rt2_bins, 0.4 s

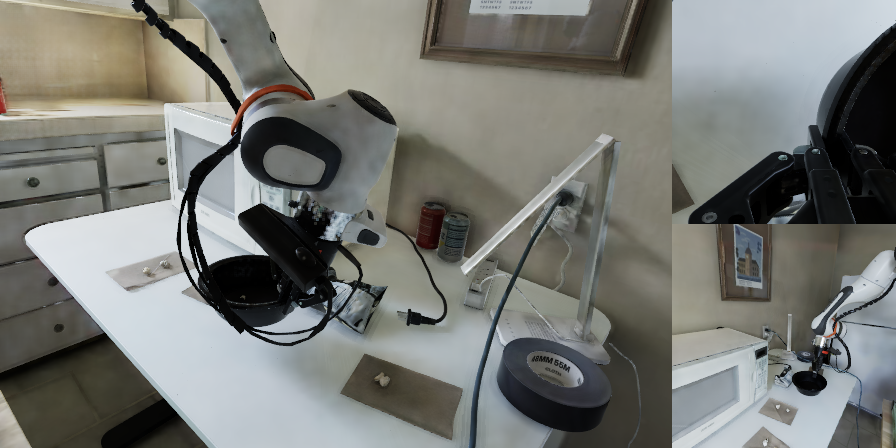R 454 -96 99, -3 34 -94, -2 94 34, 13. Camera 60 -517 471, 71 60 -37, 67 -74 8

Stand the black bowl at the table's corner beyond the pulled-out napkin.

0 124 166 128 128 128 128 255
